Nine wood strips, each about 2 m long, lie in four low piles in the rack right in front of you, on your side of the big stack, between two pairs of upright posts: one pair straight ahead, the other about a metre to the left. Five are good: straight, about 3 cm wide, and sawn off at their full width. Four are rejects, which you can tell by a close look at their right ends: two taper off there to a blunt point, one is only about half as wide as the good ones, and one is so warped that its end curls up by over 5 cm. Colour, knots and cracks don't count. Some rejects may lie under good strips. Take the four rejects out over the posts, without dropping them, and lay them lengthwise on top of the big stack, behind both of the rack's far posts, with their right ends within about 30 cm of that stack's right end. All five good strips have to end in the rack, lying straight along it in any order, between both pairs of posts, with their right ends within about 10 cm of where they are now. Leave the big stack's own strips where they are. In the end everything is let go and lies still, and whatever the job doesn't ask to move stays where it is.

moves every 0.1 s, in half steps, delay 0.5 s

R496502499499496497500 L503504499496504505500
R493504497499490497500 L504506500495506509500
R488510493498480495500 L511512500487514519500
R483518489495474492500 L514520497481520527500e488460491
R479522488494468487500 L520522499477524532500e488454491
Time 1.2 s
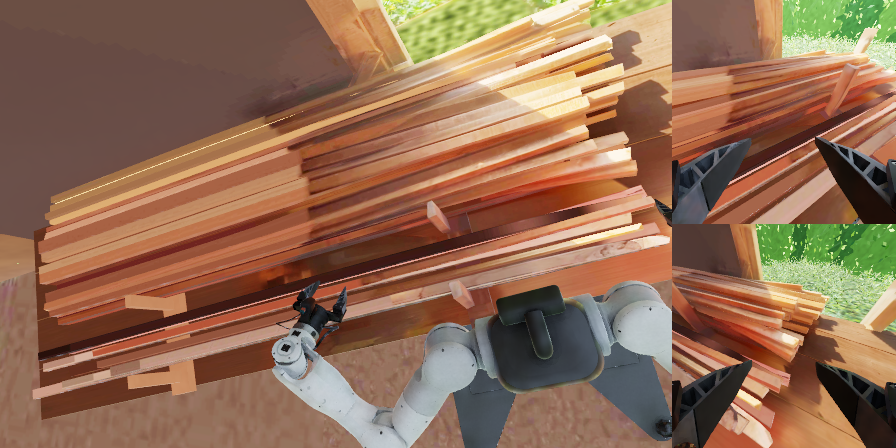C566 R580854334451557566580500560080e597846221 L362855285523558578596497473080e407836188

R475522486494462487500 L518528496474526535500
R473524486494462487500 L522526499473528537500
R475524486494462487500 L520526497474528535500
R475522486493462489500 L522524498476528536500
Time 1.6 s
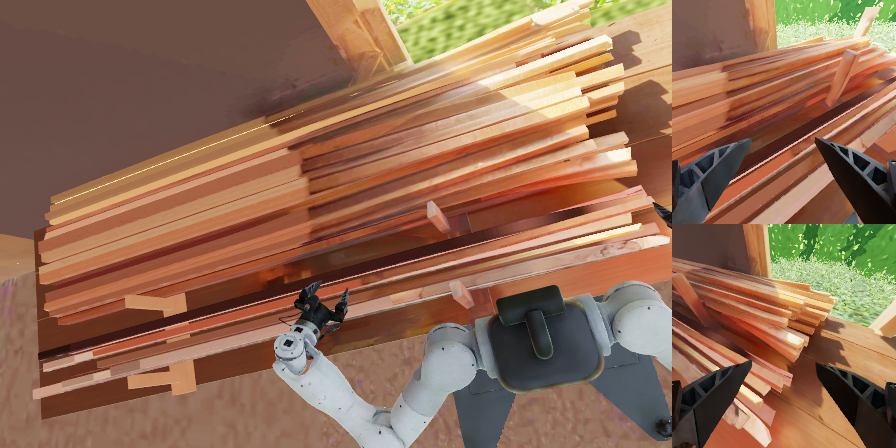C566 R578856333446559560574498568080e600843222 L363857285522566572594505467080e406834188

R475522486494464487500 L522524498474528535500e489500511
R475522486494462487500e532454540 L522524498474528535500e486506514
R475522486494462487500e533450544 L524522505479528535500
R476524485492462486500 L523524500476528536500
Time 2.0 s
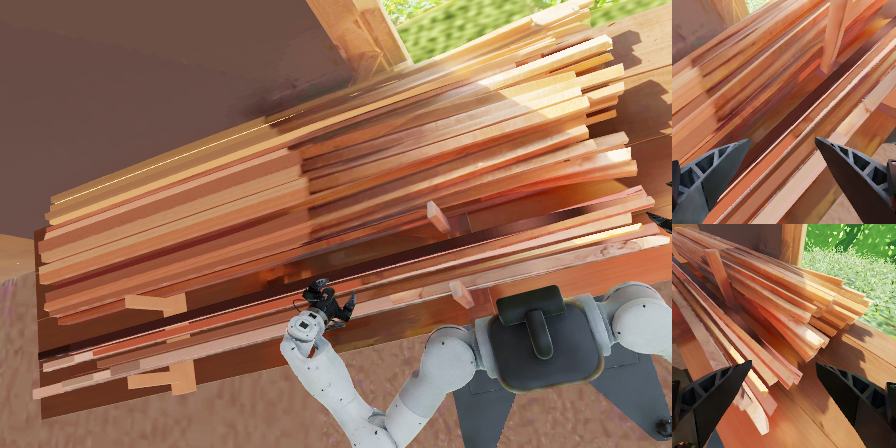C566 R573860330438566543553494585080e606837227 L367863284514582555583520448080e403826187

R474522484492462486500 L524528498474528535500
R473522486494462487500 L524528498474528535500e482502521
R475522486494460487500 L524528498472528534500e480510525
R477520487494464487500 L526522505478526530500
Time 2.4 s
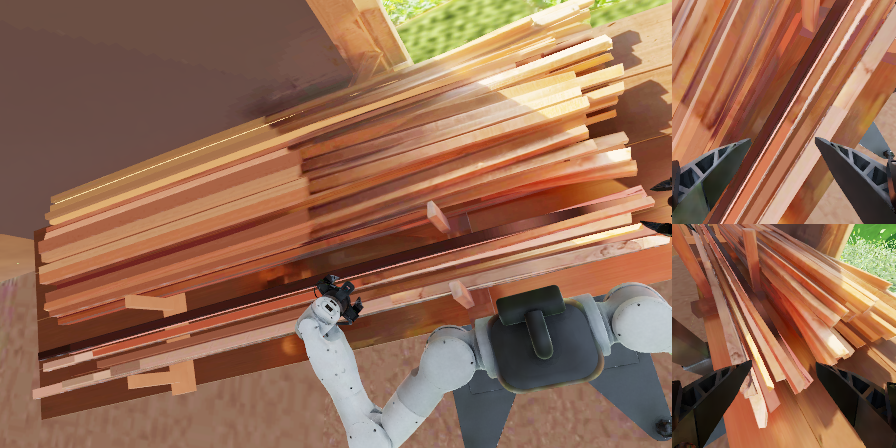C566 R569863328435571526531493595080e612831234 L369867283501592538566528431080e401825189

R479518488495468490500 L523520502479524528500
R485514490496476492500 L517518496484516520500
R489510494498486495500 L514514497489512511500e494508511
R495504496499494497500 L506508496494506504500e498514506
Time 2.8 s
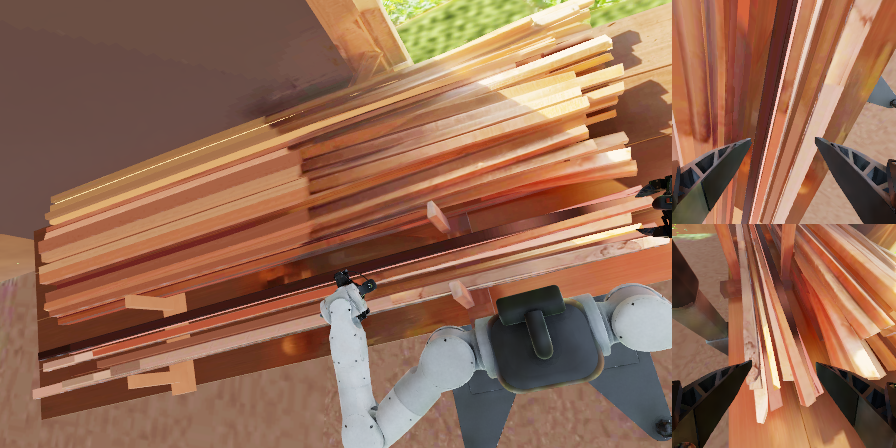C566 R564868324439579503500496600080e617824245 L373873283478595520540528413080e397821192

L505502504
hold
hold
hold
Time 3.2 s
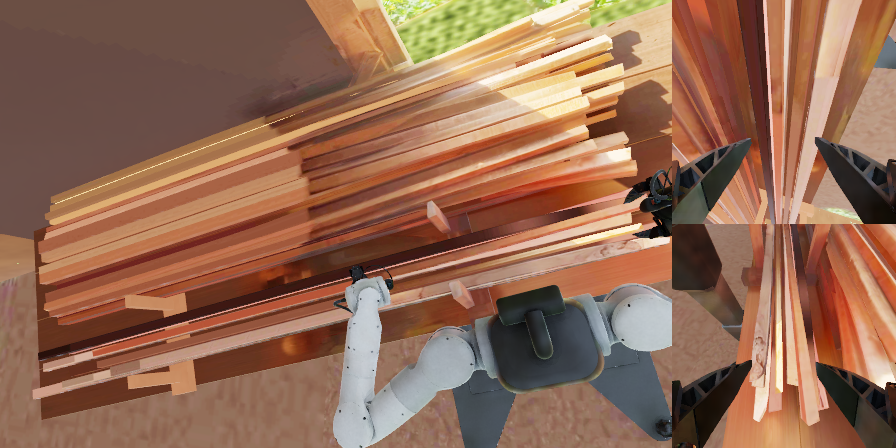C566 R560871323444583490481499598080e618821254 L376876283463592513522522405080e394819196

hold
R486504503500498500476 L498506506498498499476
R475508505500498500477 L498514510494498498476
R443516511498500499488 L496530522486500497488
R417522516 L492542533480500497500
R407524515 L491548537478500496500
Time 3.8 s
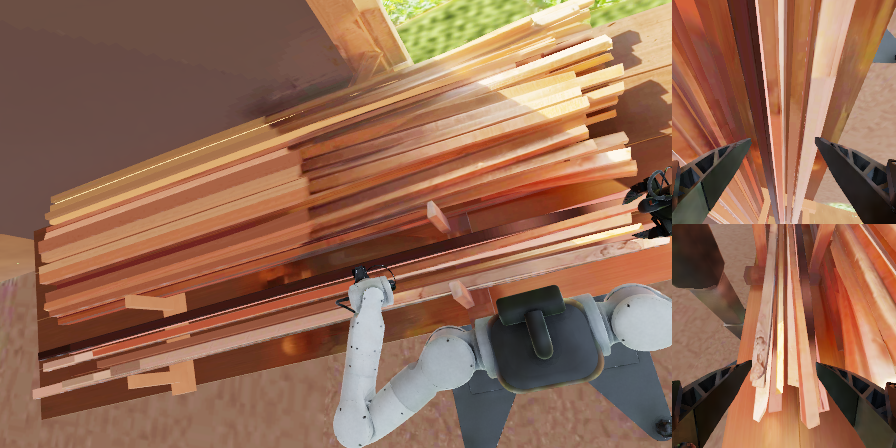C566 R560872322445583489479500598080e619820255 L377877283462592512520521404080e393820198

R407524515 L491548535478500496500
R433518509 L493534525484500498500
R458512504 L493522514490500498500
R480506501 L496512505
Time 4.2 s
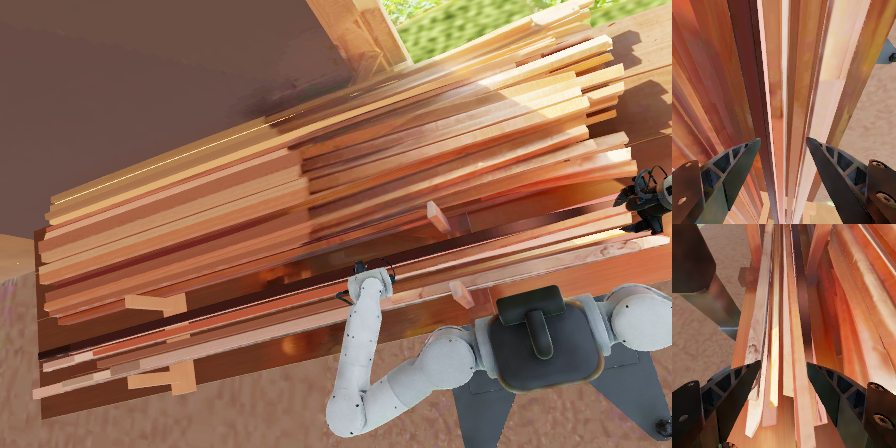C566 R551874325445583489481500598057e619818260 L376881287464593506521515403057e388818205

R494502498 L498506499
hold
hold
hold
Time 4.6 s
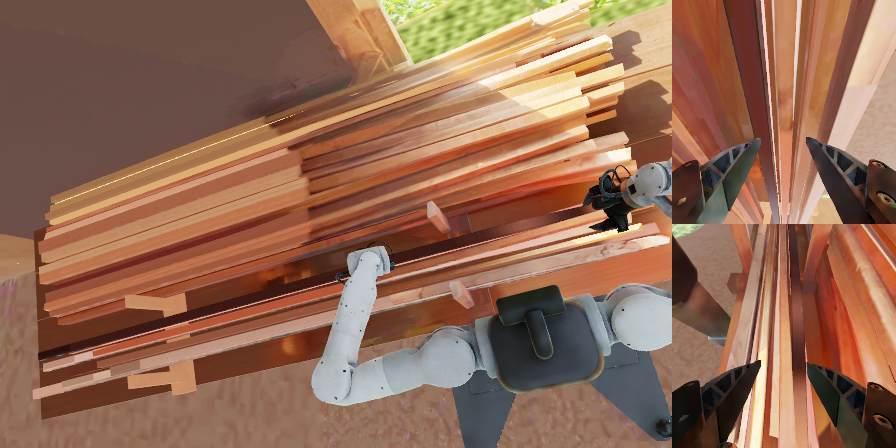C566 R536878328445583489479500598057e618814273 L375889294466594494521502402057e381813221

R500510500500500500479 L501512496498500499479
R500520500499500502479 L502520494498500499479
R500538500500498500489 L501536492500500500489
R502548501 L502548490
R501548498 L503550491
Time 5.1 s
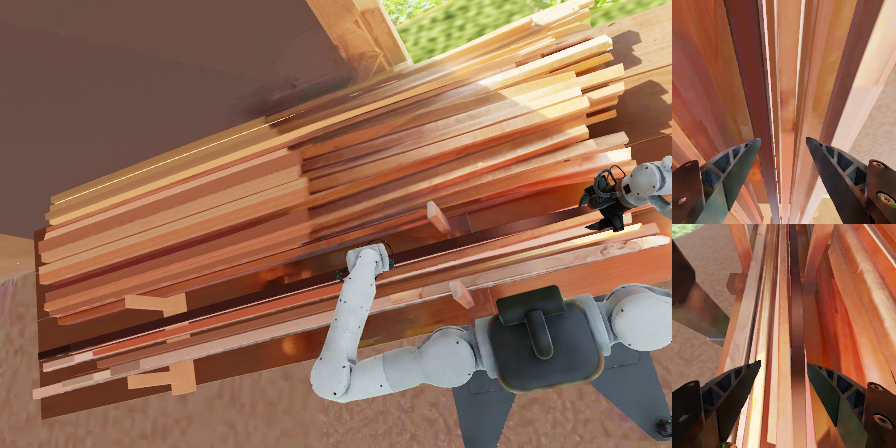C566 R534878328446583488479500598057e618813275 L374889294467594493521501402057e381813223

R503544499 L502544494
R503534499 L500534496
R501528498 L500528496
R500516500 L499516497
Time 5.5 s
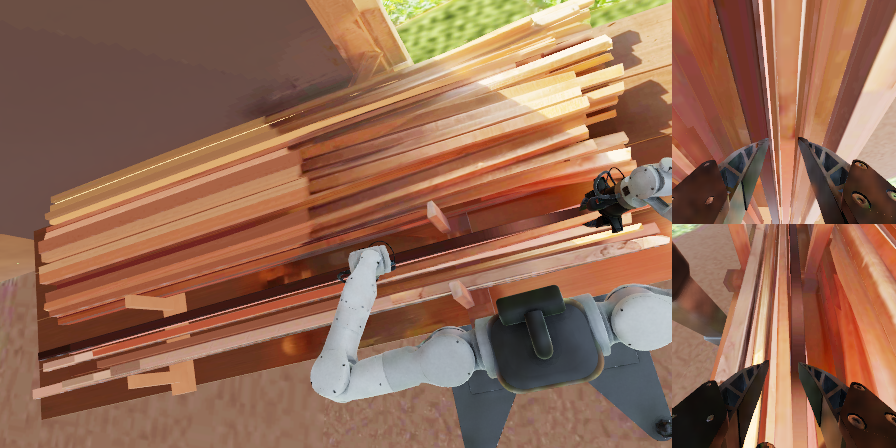C566 R534884328445583488478499598036e617813276 L374895294467594494521501402037e381813224

R501506498 L500506496
L501500498
hold
R501500503500500500464 L500500500500500500464
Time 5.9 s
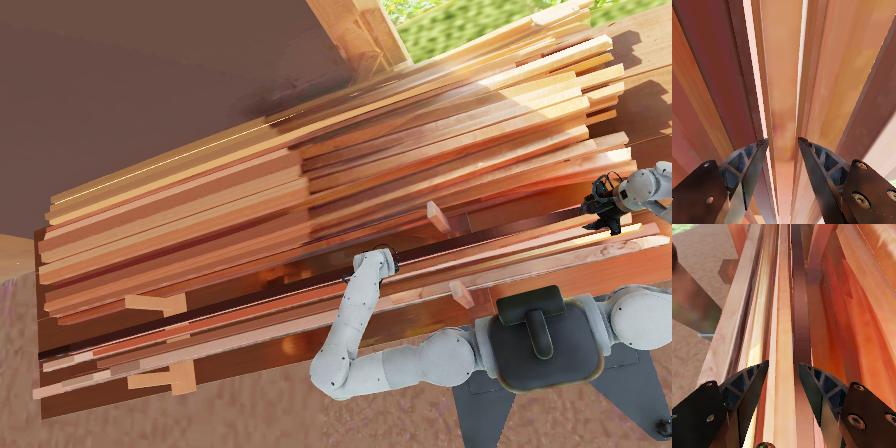C566 R534892328446583488478500598036e617813278 L375903293467594494521501402037e380813226

R501500503499500502464 L500500500500500500464
R500500500499500502479 L501500498498500499478
R500500500500502500480 L500500500498500499478
R500500500500502500480 L500500500500500500478
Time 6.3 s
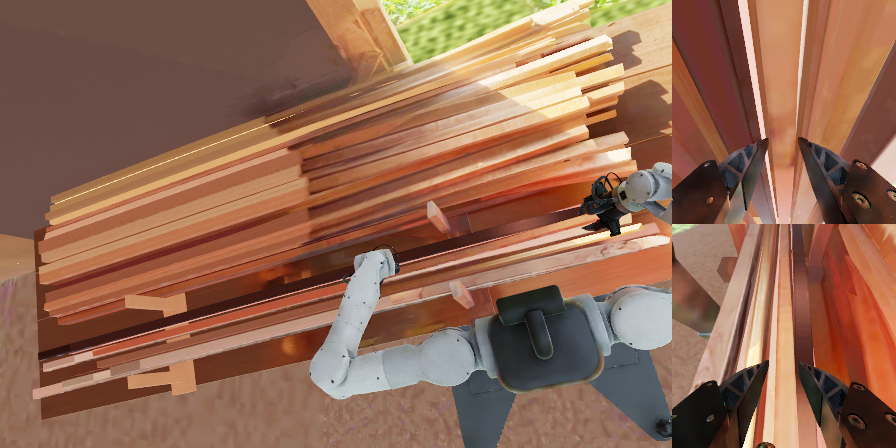C566 R534893327446583488478500598036e617813279 L375904293467594493521500402037e380813227

R499490502 L500490500
R499480502 L500478500
R500470504 L499468504
R500468506 L498464510
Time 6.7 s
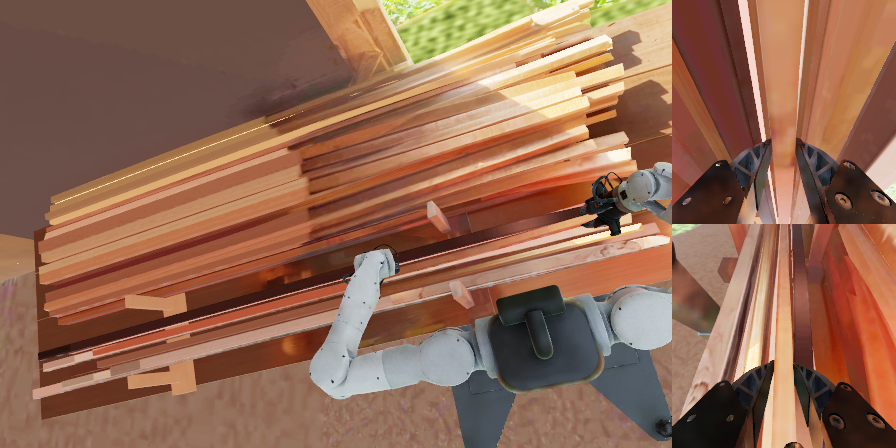C566 R534893328445583487478500598021e617813279 L375904293467594493521500402024e380813227

R500470506 L498464510
R500470506 L498464510
R500476506 L498470510
R500476506 L498472510
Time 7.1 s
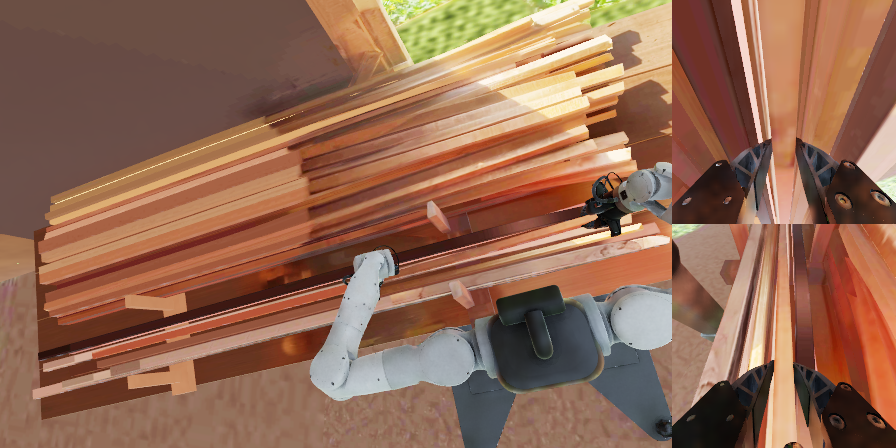C566 R534891327445583487478501598021e617813278 L375902291467594491521499402024e381813225

R500474504 L499468508
R500482504 L498476510
R500494504 L498488510
R500498504 L499492508
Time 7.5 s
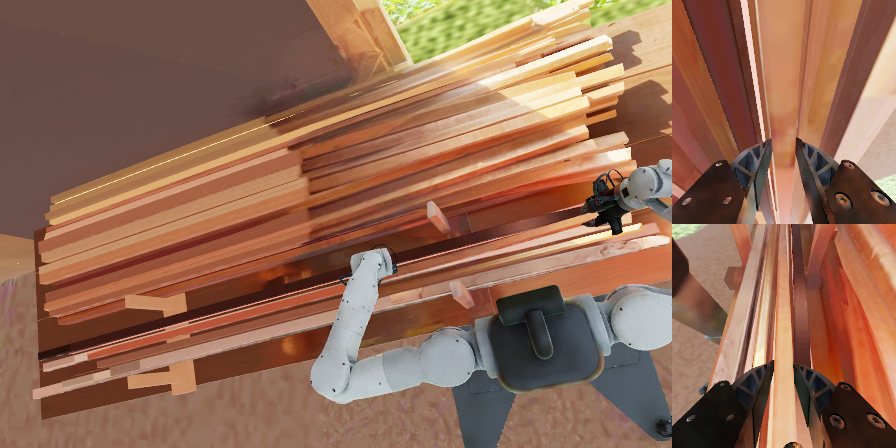C566 R534886327445583487478501598021e617813276 L375897291467594492521499402024e381813223

R500498504 L499492508
R500498504 L499494508
R500498504 L499494508
L500494506
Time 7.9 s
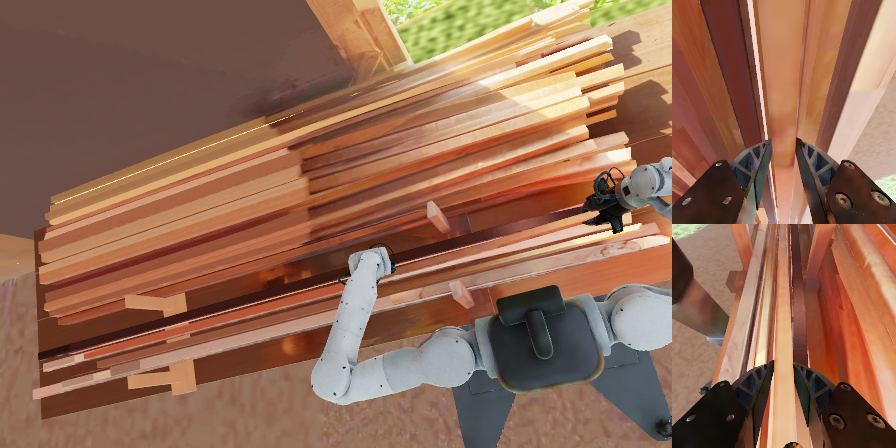C566 R534882327445583487478501598021e617813275 L375893291467594492521499402024e381813222

L500496506
hold
hold
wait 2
R500490500504500501490 L499490502502500501490
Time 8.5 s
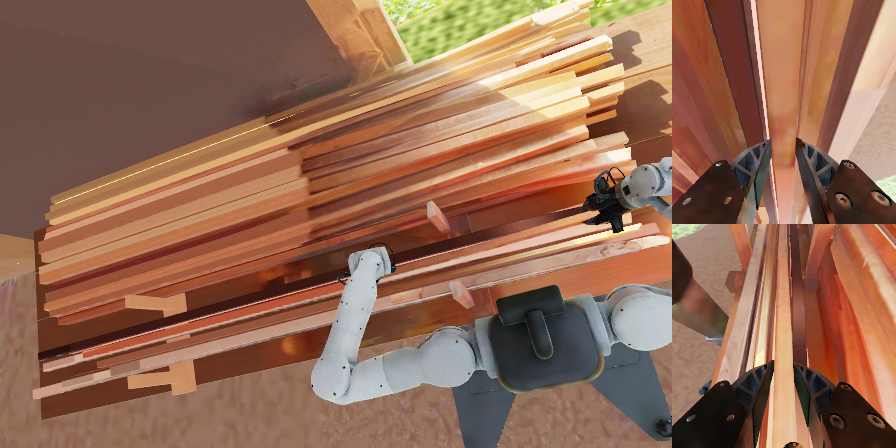C566 R534882328445583488479501598021e618813275 L375893292467594493521500402024e381813222

R500482500508500501490 L499480504506500502490
R499460502516498504490 L498458506516498504490
R499444502522498504490 L497442507522498504490
R499420502531500507490 L496414516531500507490
R499402502537500509490 L497396520540500508490
R500386504543502512490 L495380524545500510490
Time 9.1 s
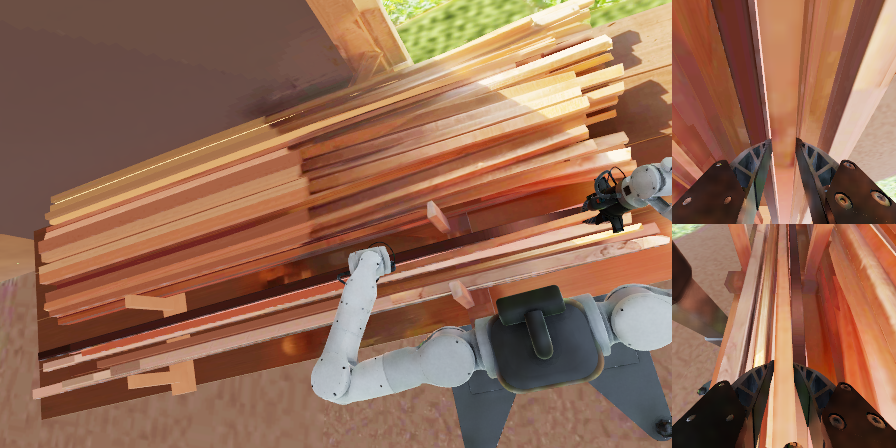C566 R534881328445583489479499598021e618814274 L375891293466594494521501402023e382814221

R500380504547500511490 L495370526547500511490
R497390518541500509490e490554475 L494380538543500510490
R496402533535500509490e492542510 L493394548538500508490
R493420566525500507490 L491418576525500507490
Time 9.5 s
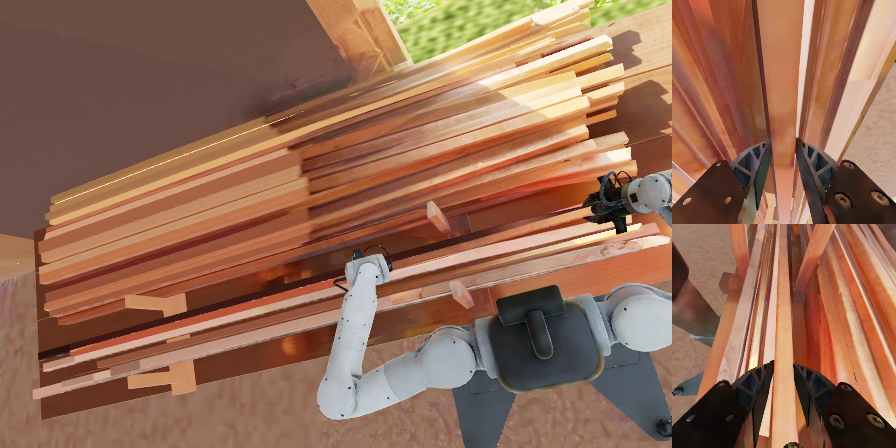C566 R534867329442581504478480596022e619818264 L374877295463592511521520404023e385817211

R493442587516500504490 L490442595513500505490e456468584
R490472607503498499490 L490472614502500501490e453446610
R487490621495498496490 L488490624496500499490
R488502626489498494490 L488500626492500499490
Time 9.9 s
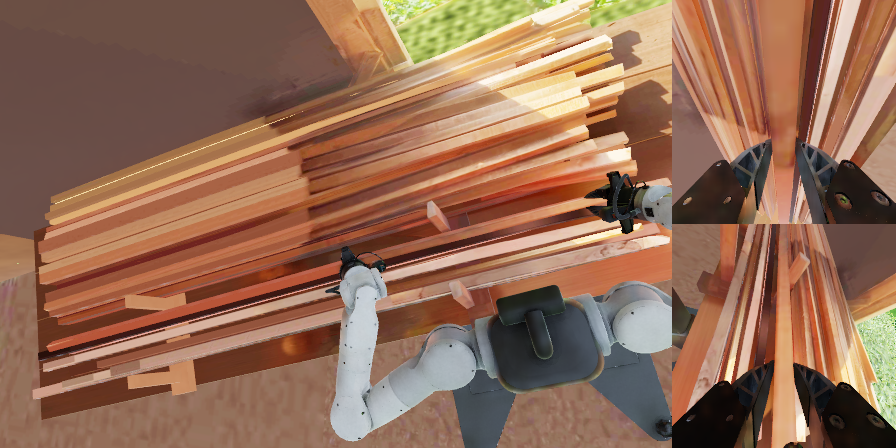C566 R534845332437573527481452586022e618825256 L373853301457582537519548415023e389822204

R488508626488498493490 L488506624487498500490
R492530614479498492490 L493526611482498497490
R494550602474498490490 L497544595475498497490
R502580575464498489490 L504574563466498494490e533452619
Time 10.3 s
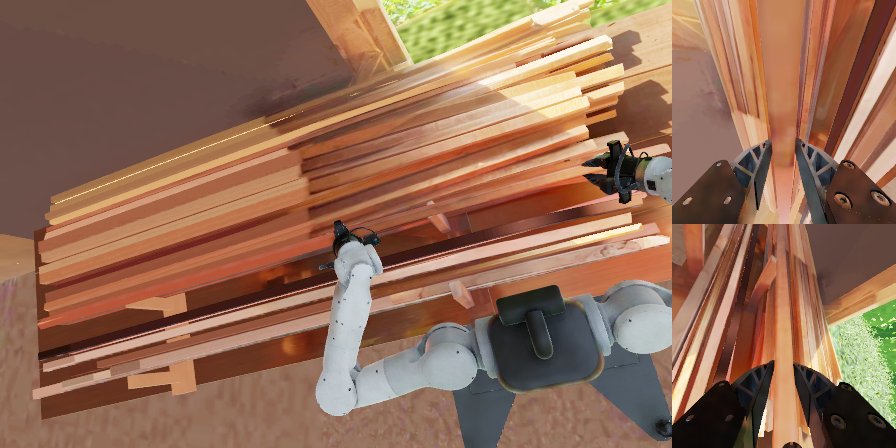C566 R533834348435567534484443581022e618820267 L372844319456578544518555419023e383816218

R508598558457498488490 L512592543460498492490e542466616
R509604540457496488490 L511592521459498495490
R510604529460498487490 L513588516462500494490
R506590517469498491490 L509576505470498495490
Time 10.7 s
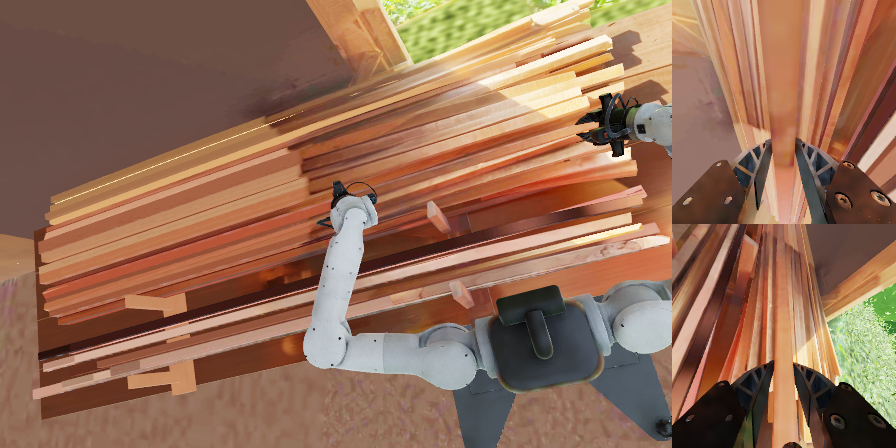C566 R532834374436571528483451585022e612802289 L371845344458583537518548414023e380800244

R502572511479498492490 L503558503482498497490e536500554
R499550502487498495490e462500527 L500540500490498498490e523490530
R495536496e478492513 L492520499
R496514499 L495506502
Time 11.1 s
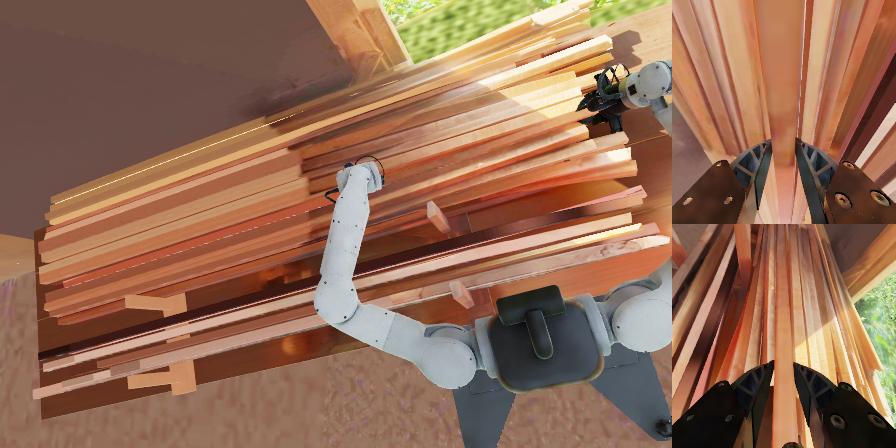C566 R535852388441580505480480596022e597796309 L375863355463592511520519404023e389794270

R496502499 L496504499
R497502497 L496502499
R497502497
R497502497
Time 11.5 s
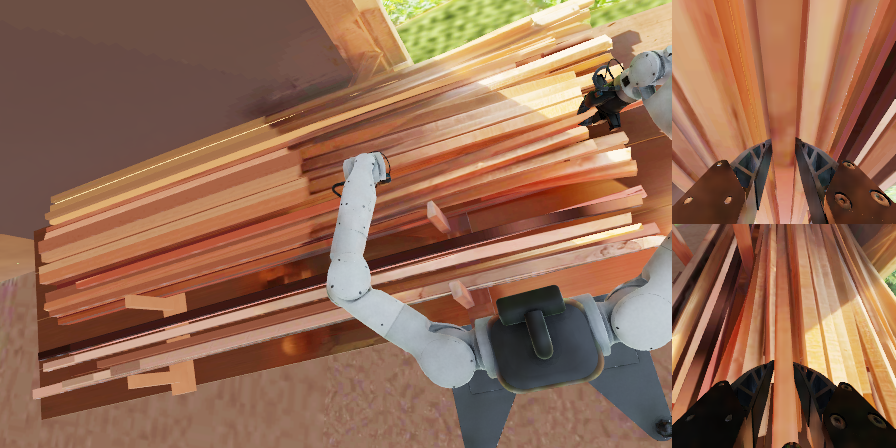C566 R536864390443582494480493598022e587798318 L377874355466594499521506402023e395795280

R497502497
R499502497
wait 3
R501502498500500500527 L500500500500500500526
R501502498500500500527 L500500500500500500526
R502500501500500500521 L500500500500500500520
hold
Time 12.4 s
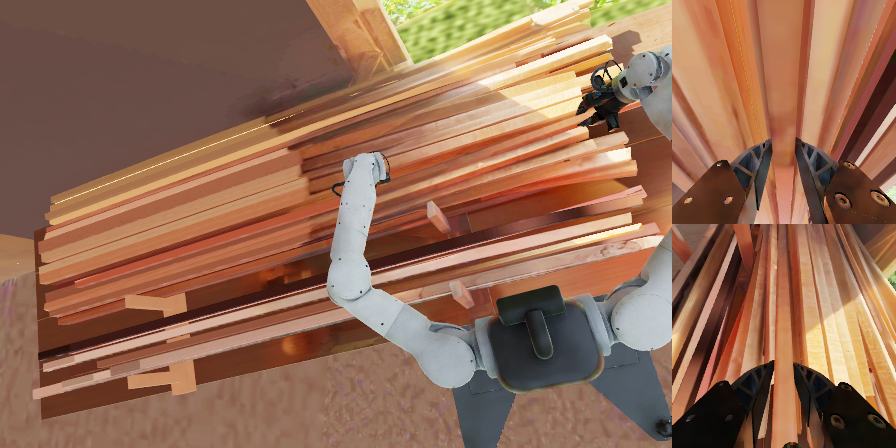C566 R536865391444582494479493597022e586797318 L376875356465594499521506402023e395795280

hold
hold
hold
R500492500 L499488497
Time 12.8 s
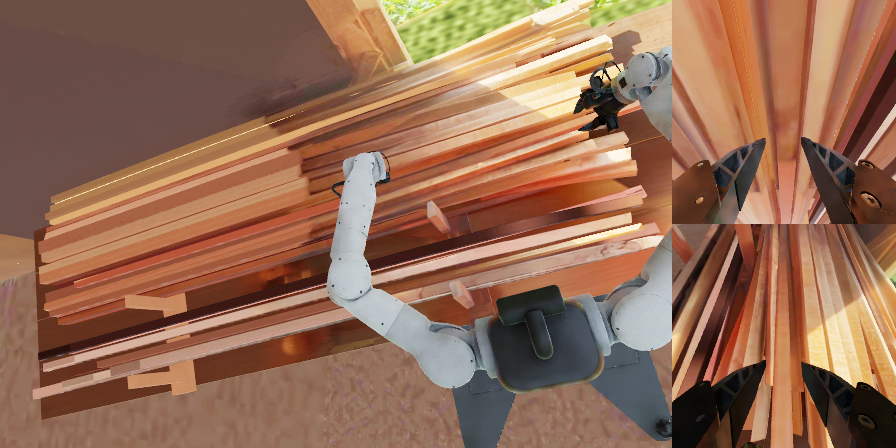C566 R535865390444583493478494597046e586797318 L376875356465594499521507402046e395795280

R501482498 L501476498
R499458497 L499444497
R499440497 L498420493e507448486
R488438481507500503500 L487418478506500502500e494442459
R478444462512500502500 L475424459509500505500
R468464426514500503500e571474428 L463458422514500503500
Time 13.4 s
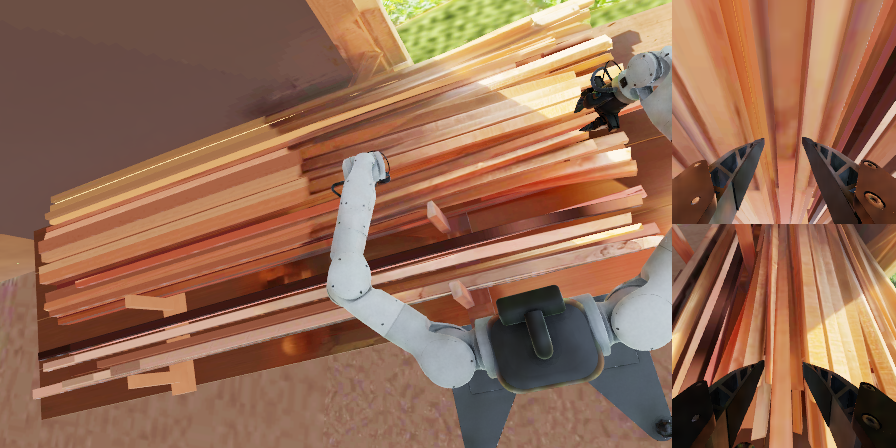C566 R536865390444583493478494597048e586797318 L376874356465594499521506403047e395794280

R460480400518500504500e583492414 L458484401518500503500
R476498382511500504500 L475512384509500499500e454514366
R491508379506500507500 L494522385e469524377
R510524382499500504500 L506530385498502499500
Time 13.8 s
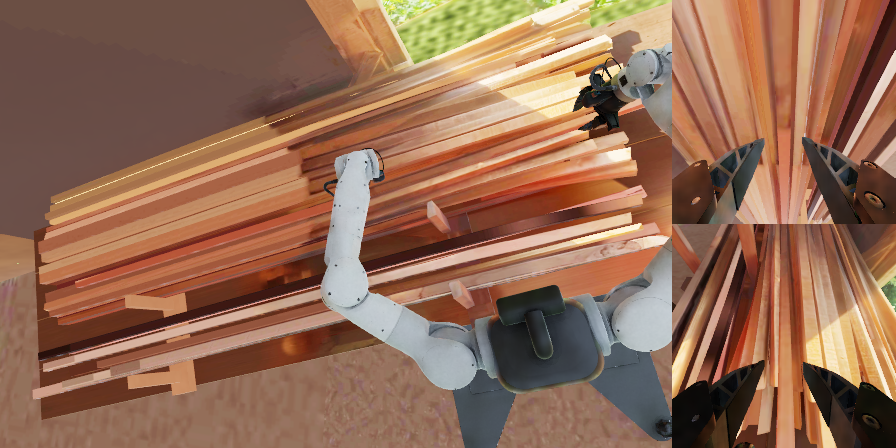C566 R533855386444583494478492597048e590793314 L375859352465594500521508403047e394786273

R519528385493500502500 L523538387494500498500
R523532387491502501500 L532540390491502497500
R523534387490502503500 L533542393491502495500e510504416
R521536386490502503500 L529540387491500497500
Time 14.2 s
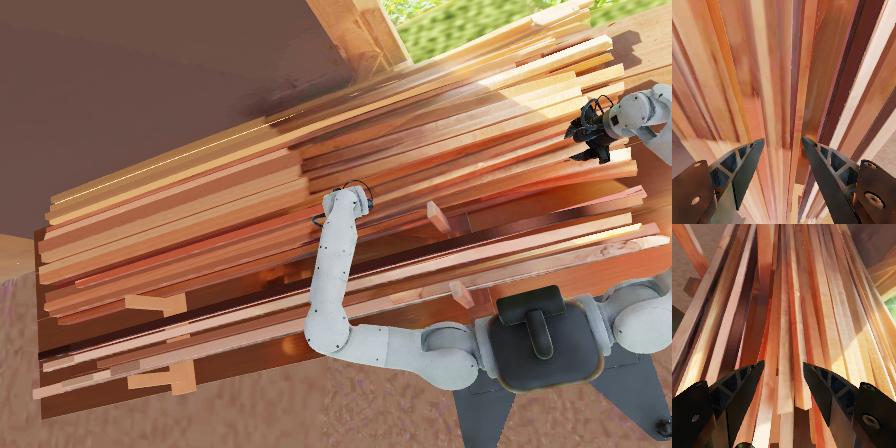C566 R527855365444583501478484596048e604794299 L368857331463593508521516404047e384788249

R521538386490504503500 L530546368491500497500e546406417
R521538386490504503500 L531552354489498496500e558392419
R521544386488504504500 L525552347486496497500e561410429
R517556408490502503500e490526394 L520550390488498498500
